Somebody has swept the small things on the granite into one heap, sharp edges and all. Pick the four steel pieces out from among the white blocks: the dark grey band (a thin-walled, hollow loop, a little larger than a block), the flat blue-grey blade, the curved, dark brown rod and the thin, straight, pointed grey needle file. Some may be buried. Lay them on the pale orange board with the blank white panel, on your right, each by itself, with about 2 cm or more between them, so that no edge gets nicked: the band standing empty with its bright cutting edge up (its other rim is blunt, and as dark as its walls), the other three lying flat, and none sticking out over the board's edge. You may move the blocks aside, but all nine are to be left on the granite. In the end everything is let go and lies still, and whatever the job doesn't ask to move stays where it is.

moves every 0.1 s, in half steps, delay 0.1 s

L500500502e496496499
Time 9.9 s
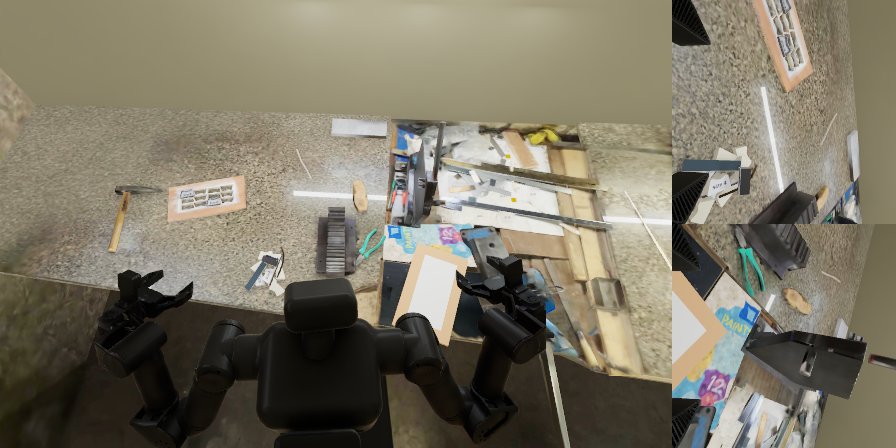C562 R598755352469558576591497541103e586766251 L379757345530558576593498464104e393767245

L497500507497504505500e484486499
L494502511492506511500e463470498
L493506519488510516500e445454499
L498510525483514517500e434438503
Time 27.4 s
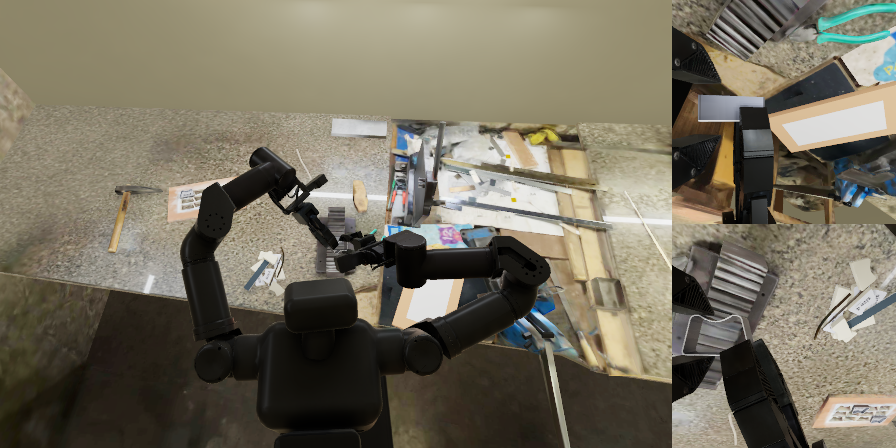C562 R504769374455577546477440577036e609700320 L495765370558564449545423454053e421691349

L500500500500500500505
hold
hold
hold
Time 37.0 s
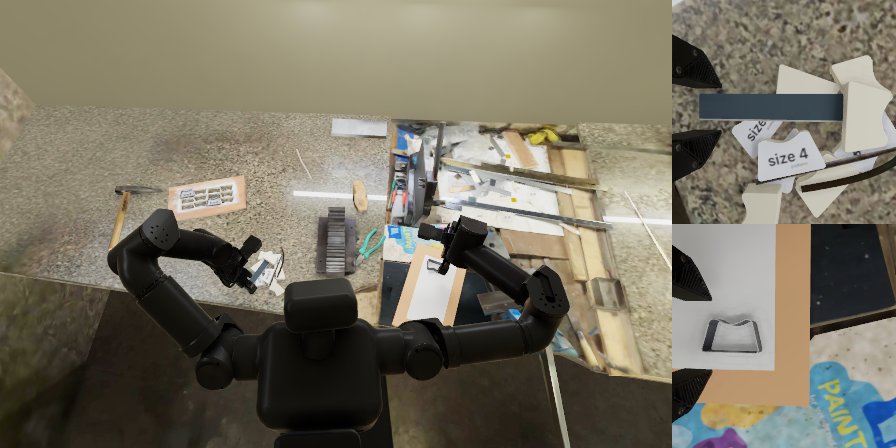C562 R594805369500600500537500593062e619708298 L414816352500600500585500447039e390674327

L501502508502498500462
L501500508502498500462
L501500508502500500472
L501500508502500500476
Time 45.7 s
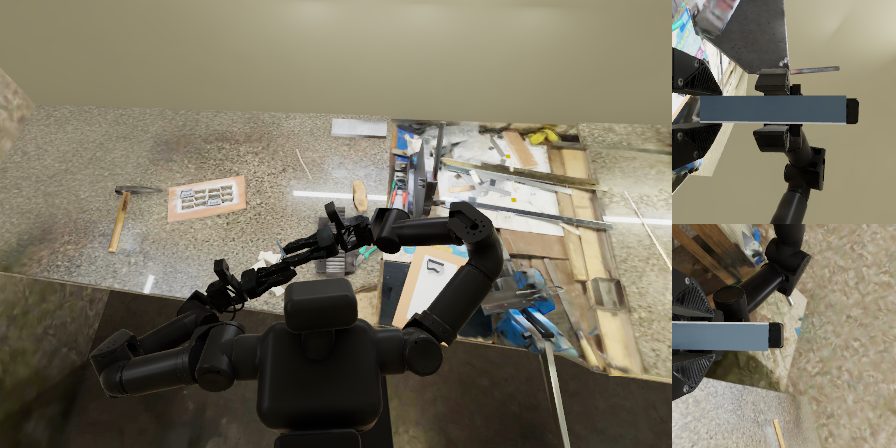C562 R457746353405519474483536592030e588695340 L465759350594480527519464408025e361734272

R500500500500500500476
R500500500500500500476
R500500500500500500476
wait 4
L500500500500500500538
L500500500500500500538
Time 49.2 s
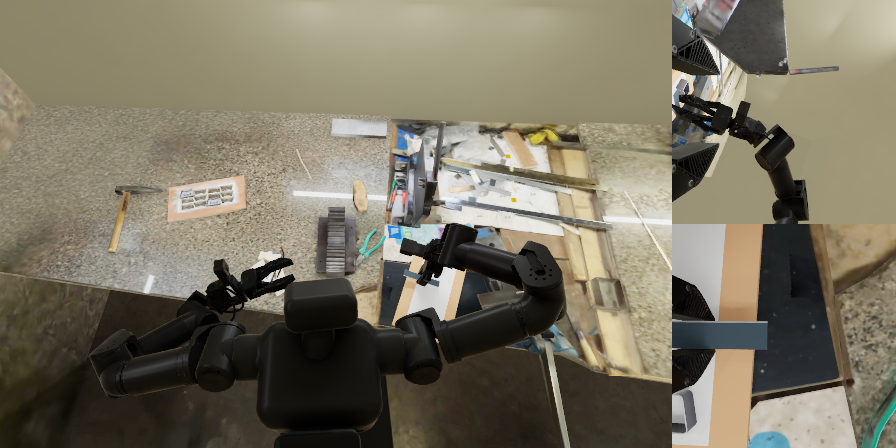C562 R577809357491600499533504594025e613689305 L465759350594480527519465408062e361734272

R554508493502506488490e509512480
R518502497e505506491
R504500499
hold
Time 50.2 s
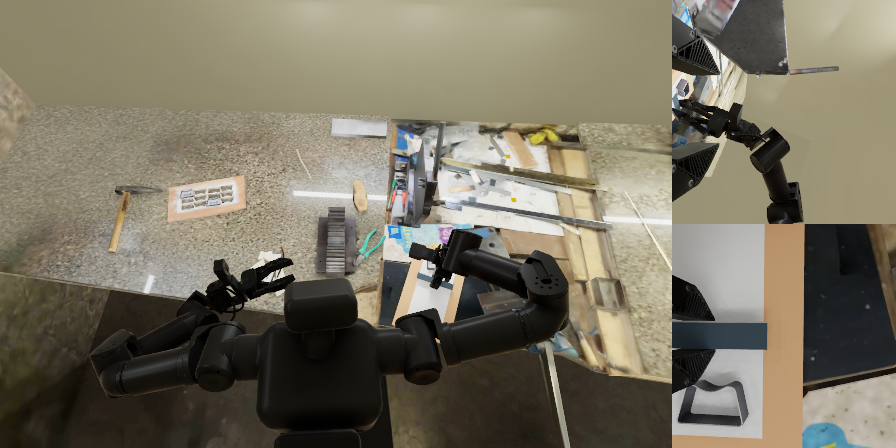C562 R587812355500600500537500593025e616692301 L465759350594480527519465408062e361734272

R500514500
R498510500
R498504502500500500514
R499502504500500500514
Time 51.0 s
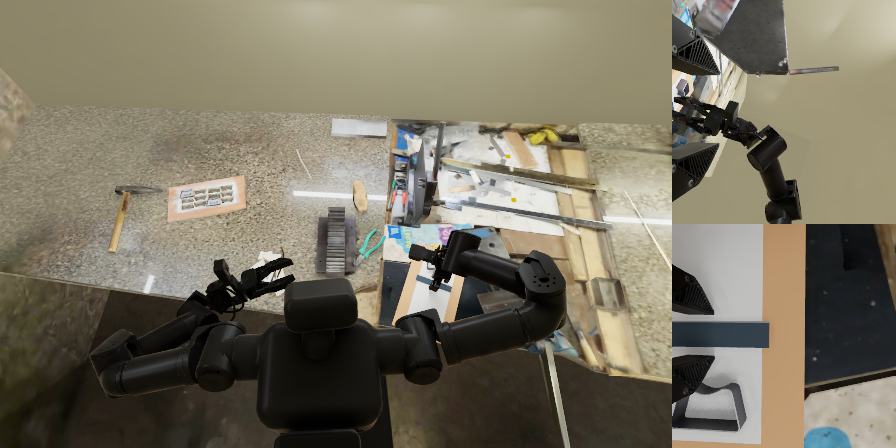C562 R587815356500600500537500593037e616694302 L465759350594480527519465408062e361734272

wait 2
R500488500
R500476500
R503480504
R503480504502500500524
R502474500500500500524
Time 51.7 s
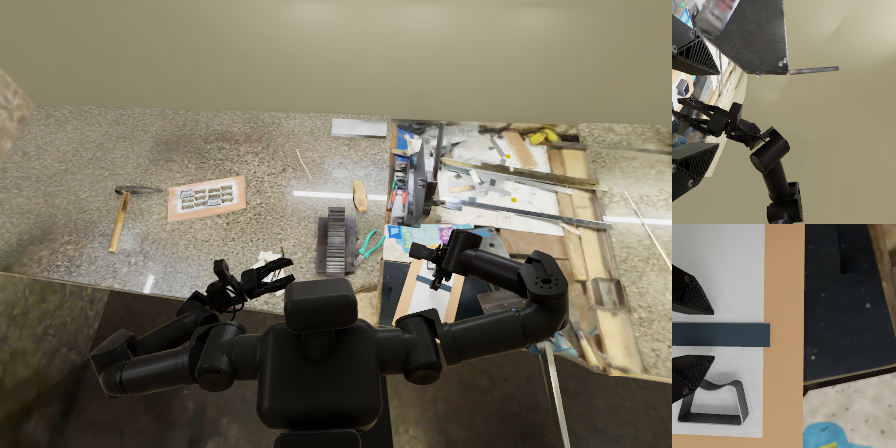C562 R587812355499600500537500593040e616692301 L465759350594480527519465408062e361734272

R500468502500500500519
R501476504502500500507
R500488502
R500496502
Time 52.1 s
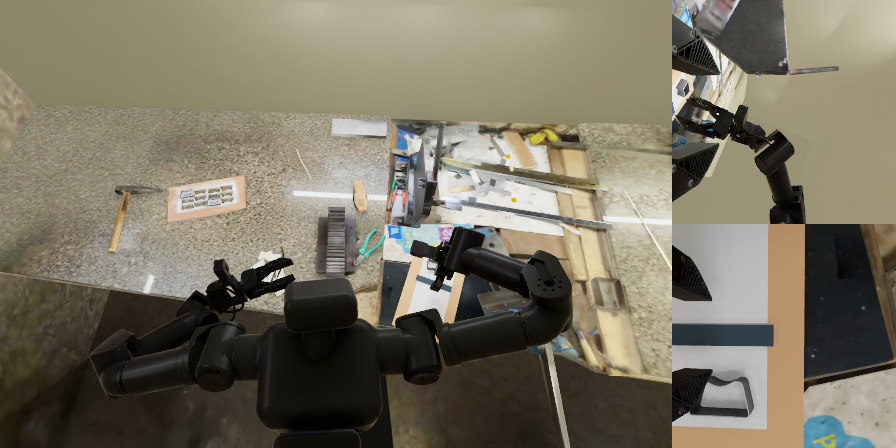C562 R587807355499600500537500593061e615689299 L465759350594480527519465408062e361734272

hold
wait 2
L496508501503502506500e498496502
L486528498507506519500e493480509
L467558497514510536500e487458522
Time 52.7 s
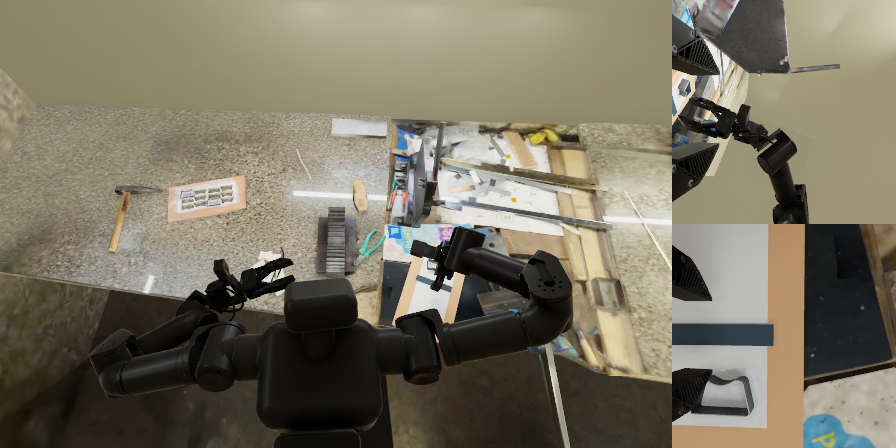C562 R587807356499600500537500593061e615688299 L465760349595483525519467407062e360732273

L448586494521518551500e484436537
L428604496525526565500e484422553
L409610503531536576500e491410570
L392602520536546581500e502406585
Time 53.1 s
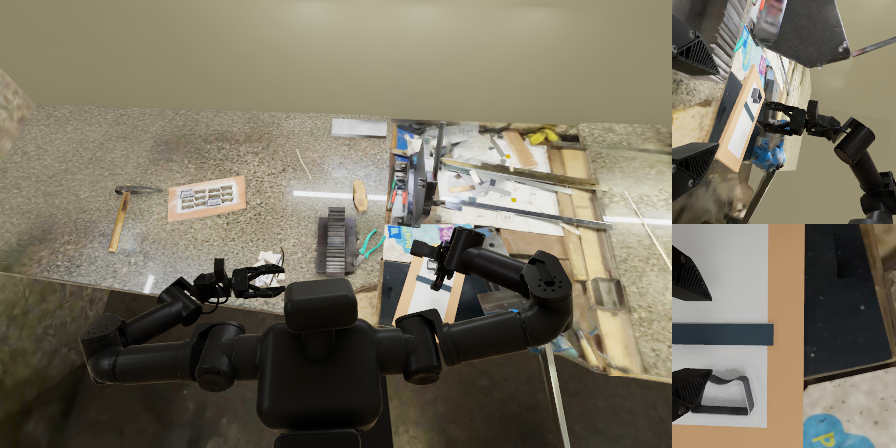C562 R587807356499600500537500593061e615688299 L454778346598518509511488401062e358722279

L385590539538554581500e515400615
L379586563543568588500e533378663
L366586599553588603500e558352717
L363586642561606614500e589332767
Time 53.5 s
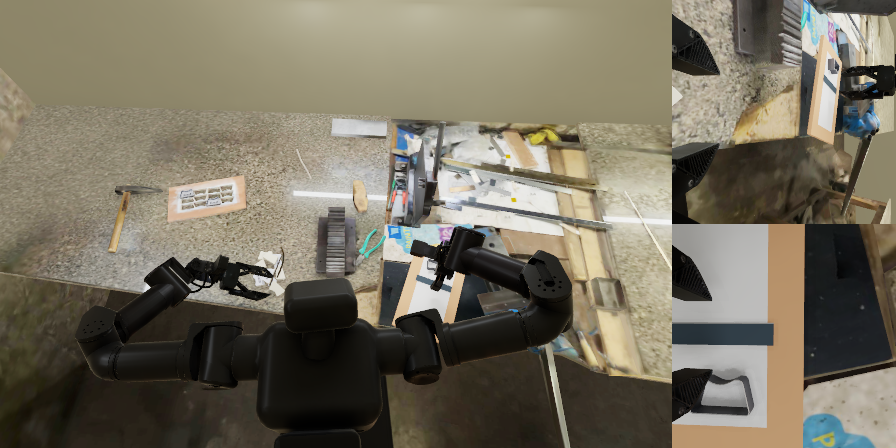C562 R587807356499600500537500593061e615688299 L441793346586550491487503401062e358721284

L379578686569620620500e622314810
L399556675560602604500e617296793
L422542705564610607500e649280812
L449530729568616606500e678274815
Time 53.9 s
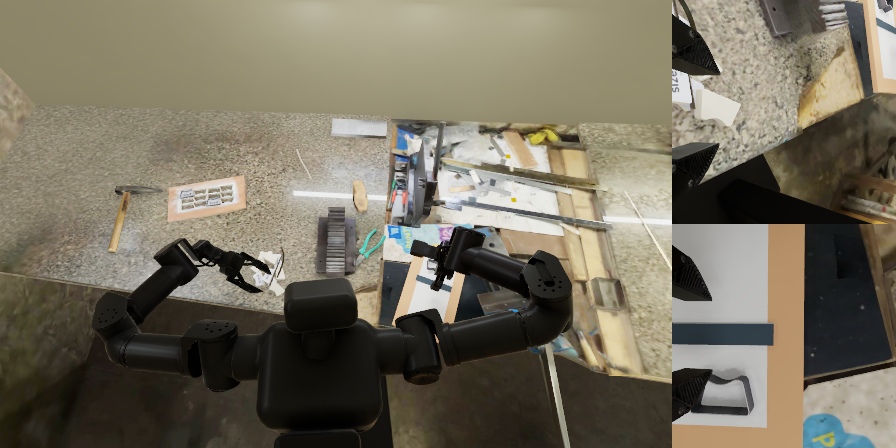C562 R587807356499600500537500593061e615688299 L434803354565573478455513412062e362727297

L450512703558596592500e665270773
L469498708559594590500e681280750
L478490708561588585500e687306714
L478484698560578579500e680348669
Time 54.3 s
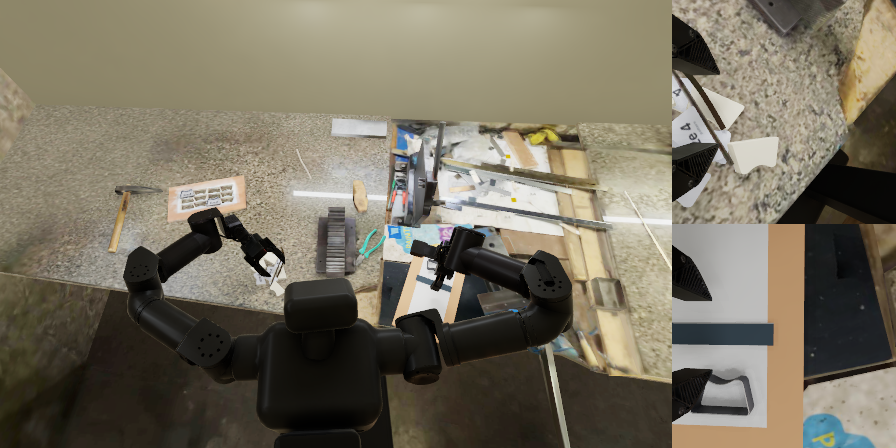C562 R587807356499600500537500593061e615688299 L444809370540588475424517437063e373723321

L500500500500500500500
L500500500500500500500
L502516502503508506500
L497506494
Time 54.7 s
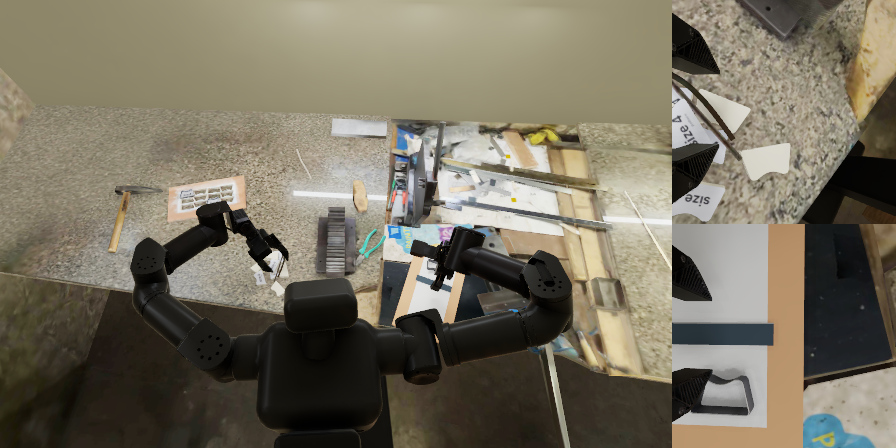C562 R587807356499600500537500593061e615688299 L444809372536590476421516441064e376721326

L499502494
Le503480506
Le503480508
L496500503
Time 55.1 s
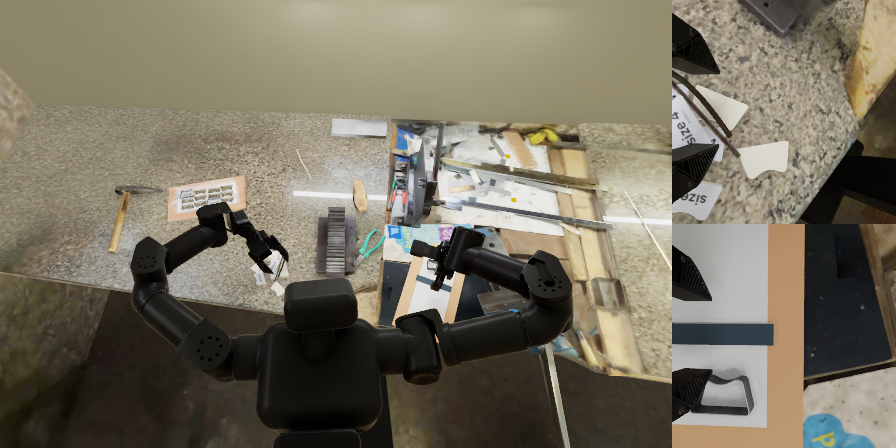C562 R587807356499600500537500593061e615688299 L444810371536590475421516441064e376720326

L499500504
hold
hold
L498492502
L498482502
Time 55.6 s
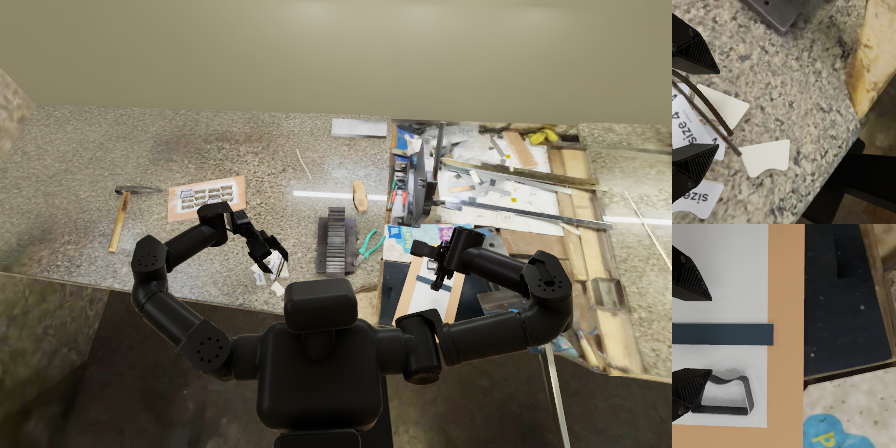C562 R587807356499600500537500593061e615688299 L444810371536590475420515441064e376719326

L500476510503502504500
L501474518505504505500
L503476520505504505500
L502486524507508507500
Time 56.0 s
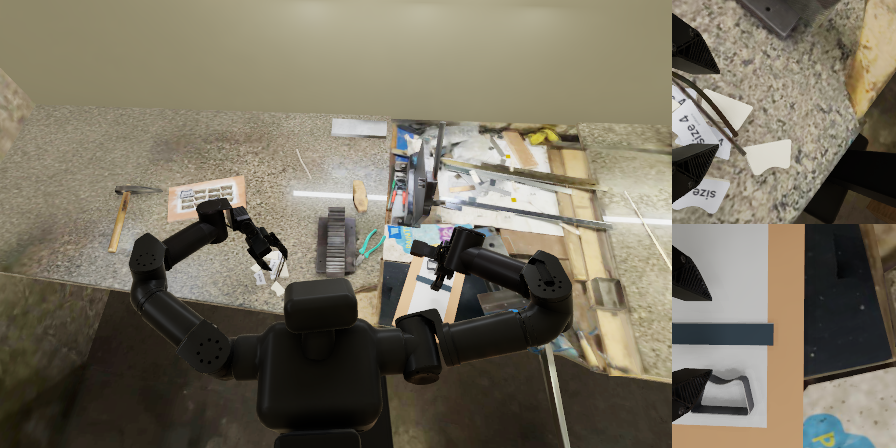C562 R587807356499600500537500593061e615688299 L443806373533591476419514443064e377717327

L503492528508510509500
L504492534508510509500
L502492534510510509500
L501494532510510509500
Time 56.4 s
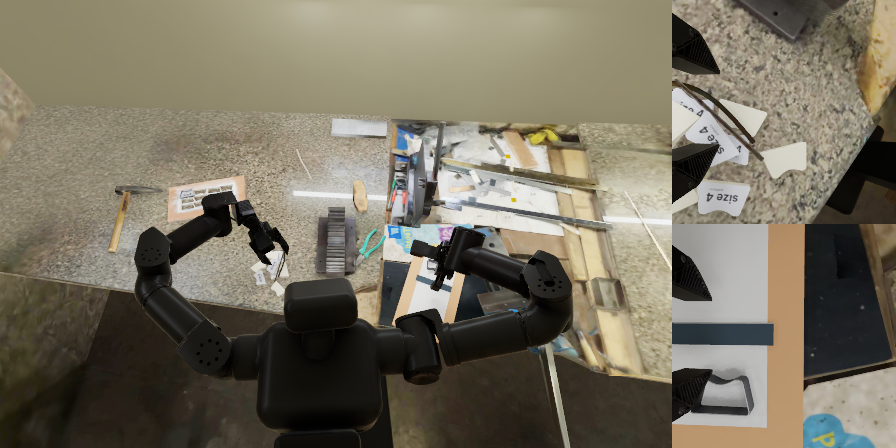C562 R587807356499600500537500593061e615688299 L443805378526594479415512449064e380715331

L501498532508510509500
L503500532508510509500
L503500530508508509500
L502500526507508507500
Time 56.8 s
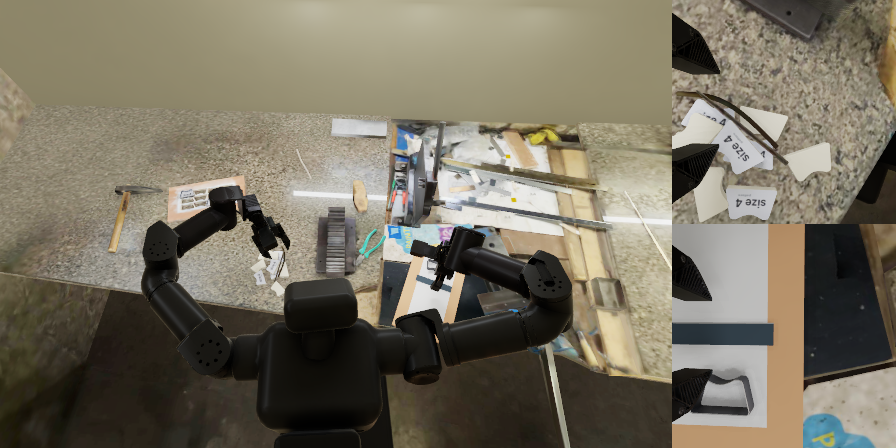C562 R587807356499600500537500593061e615688299 L443805384518597482411509456064e384715335

L502500524505508507500
L502500522505506507500
L502500522505506505500
L500498514
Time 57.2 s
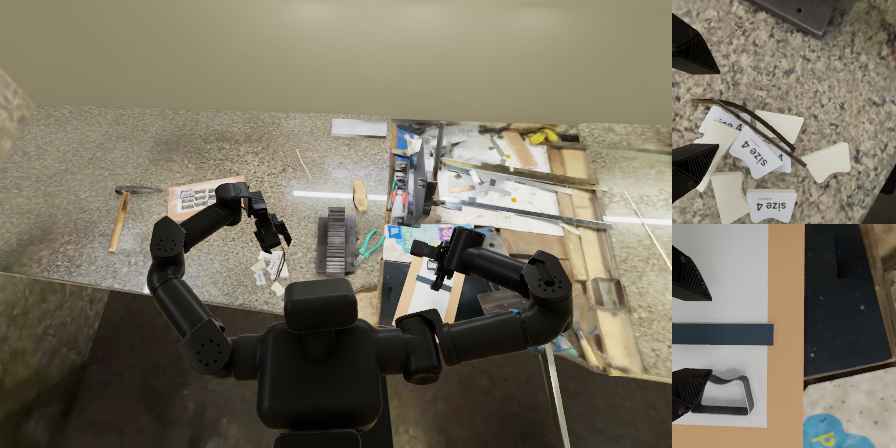C562 R587807356499600500537500593061e615688299 L443805388513598485408506461064e388714337

L500500512503502504500
L500502514503504506500
L502502514505504505500
L502502512503504504500e509510505
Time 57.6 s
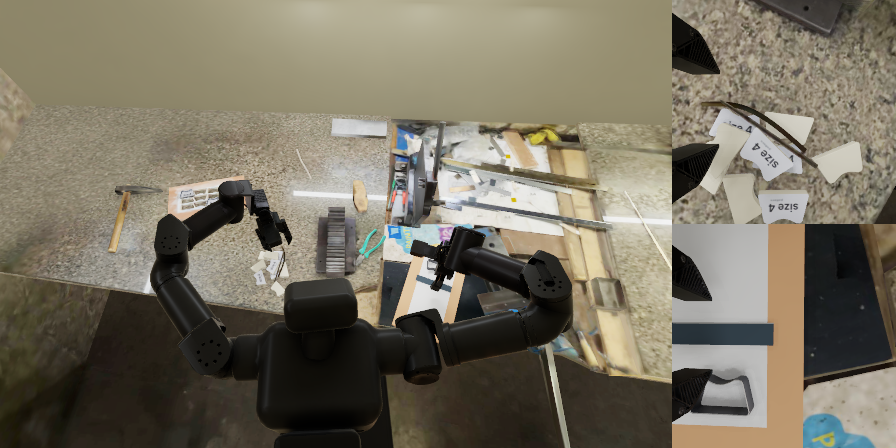C562 R587807356499600500537500593061e615688299 L443806390510599487407504463064e390714339

L502502510502504502500e507510505
L504504510502502502500
L501504508
L501504508502502502500
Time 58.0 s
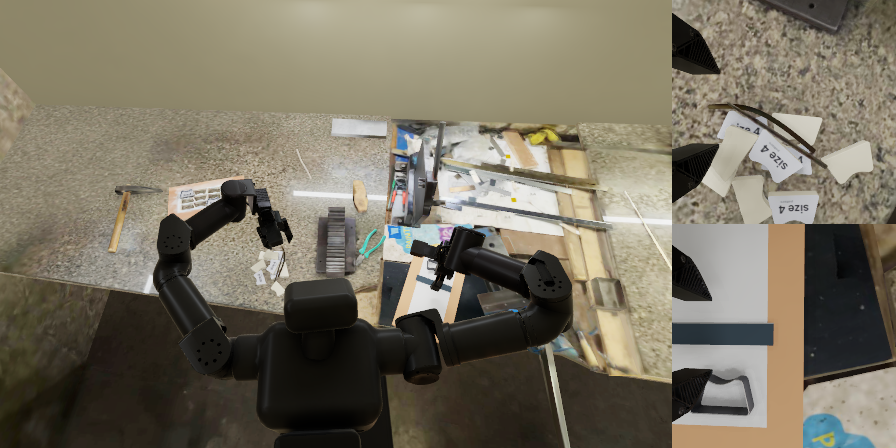C562 R587807356499600500537500593061e615688299 L443806392508599488406503465064e391715340

L499504508503504504500
L501502506
L501502506
L499502504
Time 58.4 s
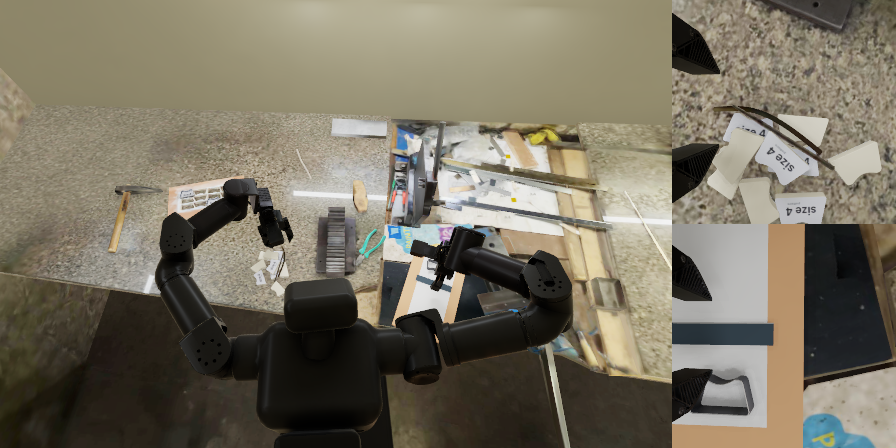C562 R587807356499600500537500593061e615688299 L443806394506599490406502467064e393715341

L499504504500502502500
L499504504
L501504504500502502500
L499504504503502504500
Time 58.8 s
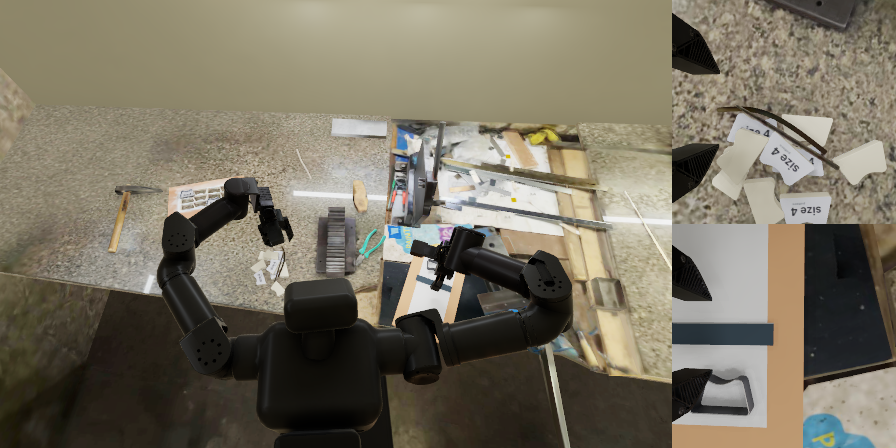C562 R587807356499600500537500593061e615688299 L443806395505599490405502468064e394715341

L501504504
L503502504
L501502506500502502500
L499502506
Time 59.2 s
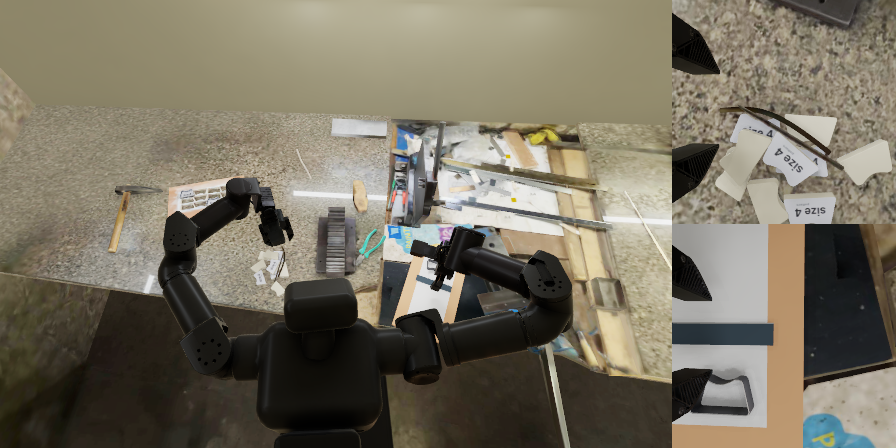C562 R587807356499600500537500593061e615688299 L443807396503600491405500469064e395715342

hold
hold
hold
hold
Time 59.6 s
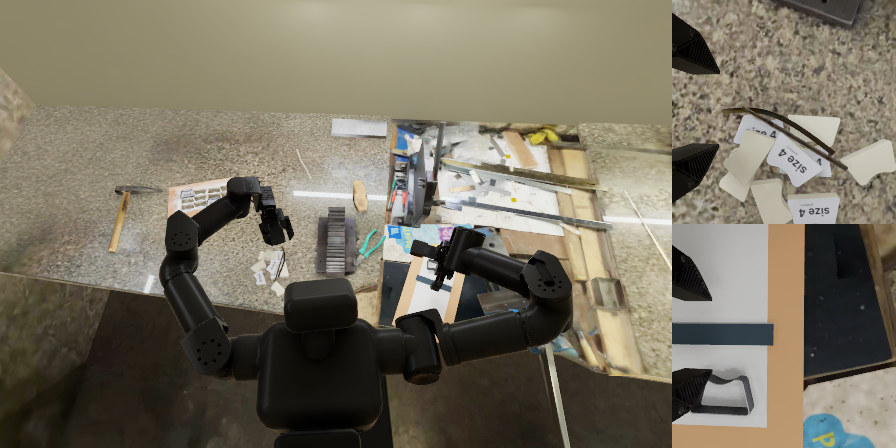C562 R587807356499600500537500593061e615688299 L443807396503600491405500469064e395715342

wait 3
L499504496504498501460
L501506494506494501460
L500504490504492501460
L499504492506492501477
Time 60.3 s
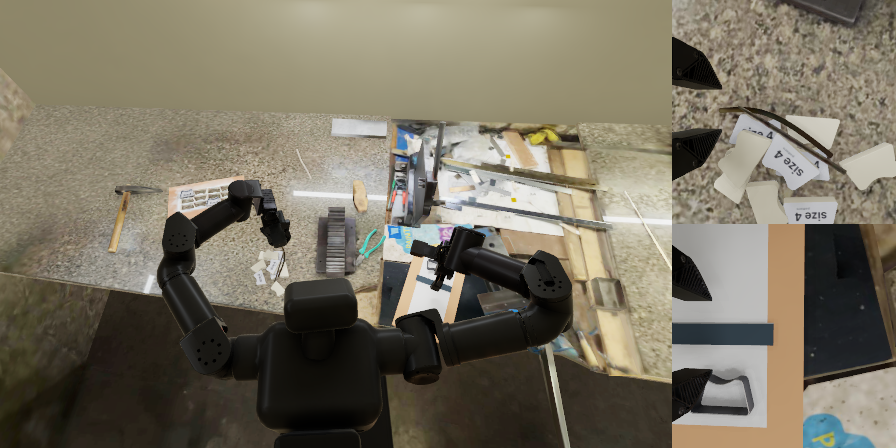C562 R587807356499600500537500593061e615688299 L443808395502600493406500467031e393715341

L499514494504496501488
L499522496500498500495
L500518500
L500520500
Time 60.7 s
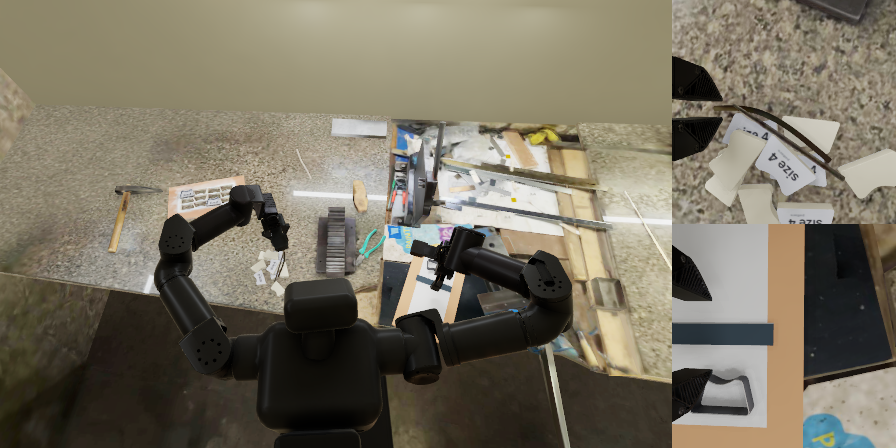C562 R587807356499600500537500593061e615688299 L443811395501600495407500464014e392716340

L502524500
L502522498
L502518498
L500518500
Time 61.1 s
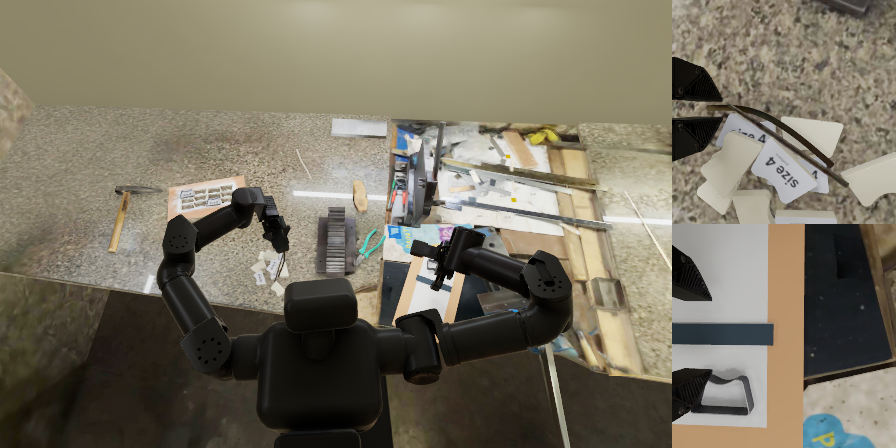C562 R587807356499600500537500593061e615688299 L443815394501600495407500464014e393718341

L500516500
L500510500
L502504500500500500486
L502502500502500500486
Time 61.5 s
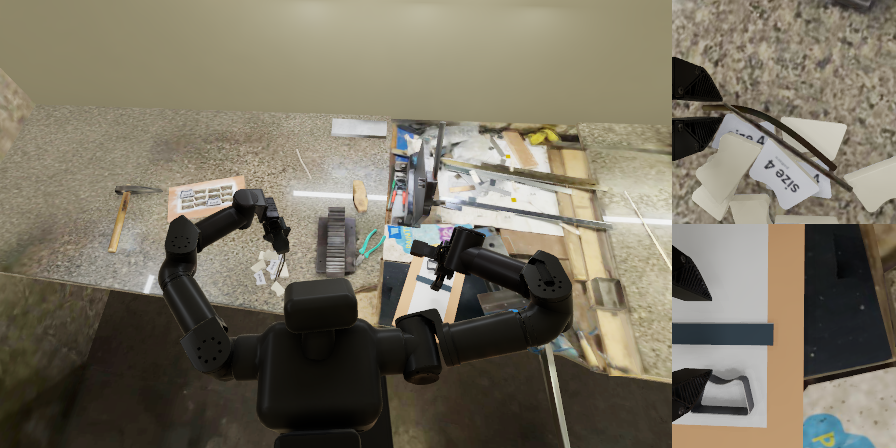C562 R587807356499600500537500593062e615688299 L443818395501600495407499464012e393719341

L502502500502500500492
L502502498500500500495
L500502498500500498495
L500502498500500498495
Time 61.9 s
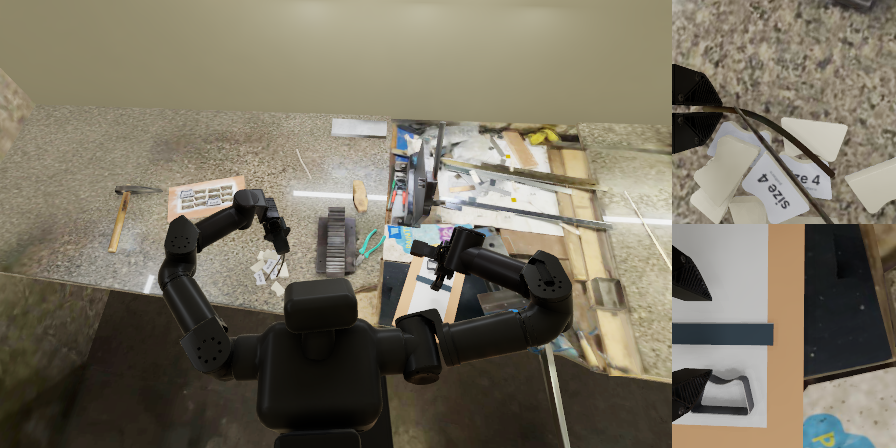C562 R587807356499600500537500593062e615688299 L443818395501600496407500464006e393719341

L504500501
L509496503
L517492505
L522488509
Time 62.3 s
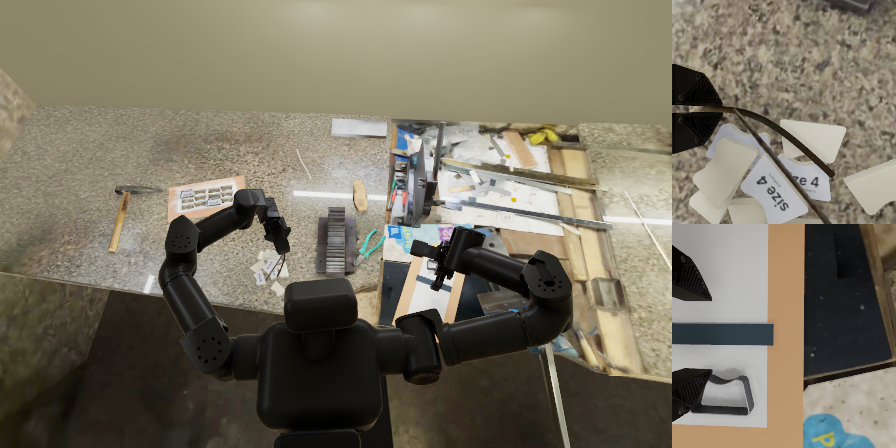C562 R587807356499600500537500593062e615688299 L444817395502600495407500464006e394719341

L518488509
L514480510
L512472510
L512472510
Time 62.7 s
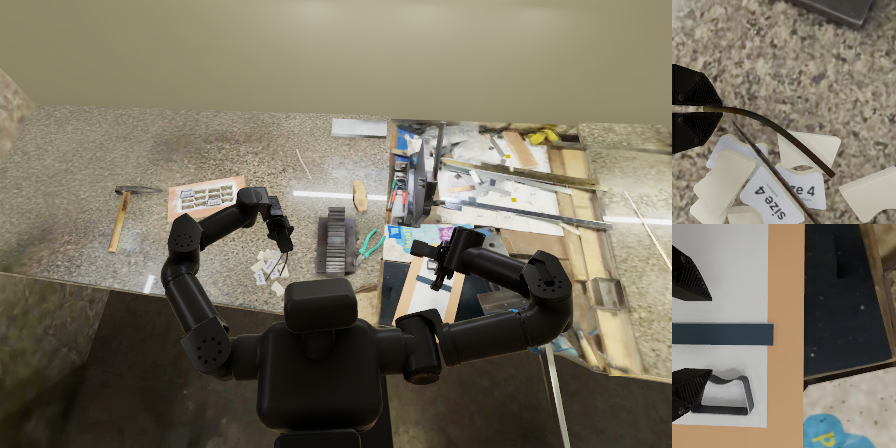C562 R587807356499600500537500593062e615688299 L447815395501600495407499464006e395718342

L509470507
L507468503
L505464505
L503466506
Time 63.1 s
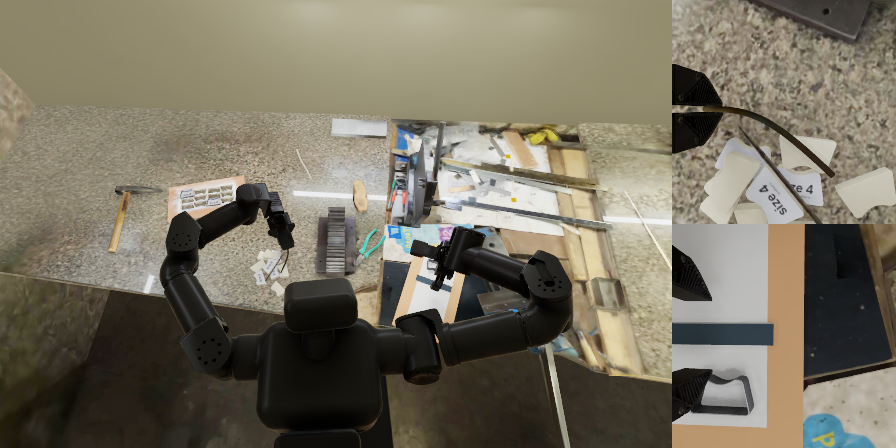C562 R587807356499600500537500593062e615688299 L448810396501600495407500465006e395716342

L503476506
L503488504
L502494502
L500496502
